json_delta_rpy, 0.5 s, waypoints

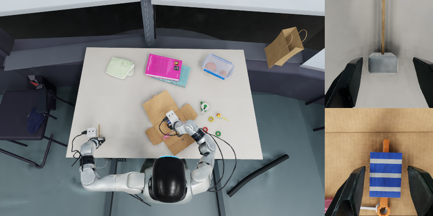R 329 -32 34, 39 28 -88, 55 -84 -2, 45. L 213 405 33, 40 3 -92, 14 -99 3, 58. Camera 57 32 1079, 33 -1 -94, 2 -100 1

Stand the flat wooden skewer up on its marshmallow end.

{"right": {"position": {"x": -7.3, "y": -4.8, "z": 18.4}, "rotation": {"roll": 0.3, "pitch": -0.3, "yaw": -0.1}, "grip": 0.53}, "left": {"position": {"x": -1.2, "y": 4.7, "z": -0.3}, "rotation": {"roll": 1.0, "pitch": 0.6, "yaw": 0.1}, "grip": 0.70}}
